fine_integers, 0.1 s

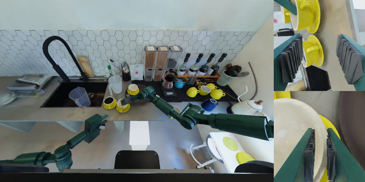R 536 98 57, 39 44 -81, 49 -84 -22, 11. L 356 233 98, 76 -36 -54, -50 23 -84, 39. Base. Camera 62 0 747, 66 0 -75, 0 -100 0
53561,9836,5734,-26198,-6147,-7212,1144,35568,23309,9806,-12862,20104,-10954,3869,0,0,0

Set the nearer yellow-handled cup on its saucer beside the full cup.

53445,10118,5276,-26132,-6092,-7213,0,35586,23318,9823,-12854,20104,-10948,3978,0,0,0
